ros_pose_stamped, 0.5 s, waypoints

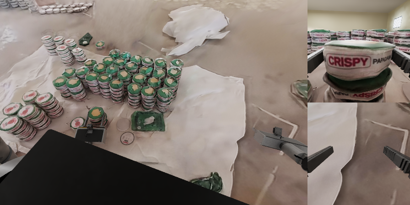R 657 -386 162, 75 1 -67, 2 -100 1, 92. L 486 525 110, 94 31 15, 31 -95 0, 86. Base. Head 20 52. Camera 142 23 848, 58 22 -78, 34 -94 -1
right_pose: {position: {x: 0.6572, y: -0.3859, z: 0.1624}, orientation: {x: 0.912, y: 0.013, z: 0.409, w: 0.001}}
right_gripper: {position: 0.0920}
left_pose: {position: {x: 0.4863, y: 0.5249, z: 0.1098}, orientation: {x: -0.645, y: -0.104, z: -0.747, w: 0.118}}
left_gripper: {position: 0.0862}
base: {forward: 0.0000, left: 0.0000, turn_left: 0.000}
head: {pan: 0.349, tilt: 0.907}

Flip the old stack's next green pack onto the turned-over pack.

right_pose: {position: {x: 0.6571, y: -0.3861, z: 0.1623}, orientation: {x: 0.913, y: 0.012, z: 0.408, w: 0.001}}
left_pose: {position: {x: 0.4868, y: 0.5220, z: 0.1248}, orientation: {x: -0.650, y: -0.107, z: -0.744, w: 0.116}}
left_gripper: {position: 0.0461}
base: {forward: -0.0001, left: 0.0000, turn_left: 0.000}
head: {pan: 0.346, tilt: 0.906}
